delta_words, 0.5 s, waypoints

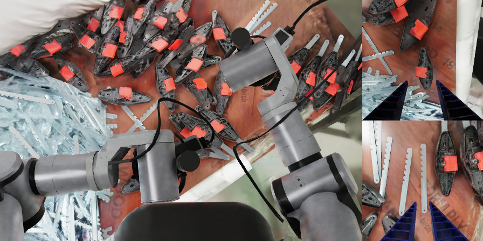R 198 1116 356, 24 93 29, 76 1 -65, 26. L -66 1062 107, -5 100 9, 44 10 -89, 53. Camera 1155, 0 98 21, 100 0 0

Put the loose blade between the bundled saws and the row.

R right 9 down 29 away 7 cw 1 tipright 1 close 1 L right 0 tipaway 0 open 1
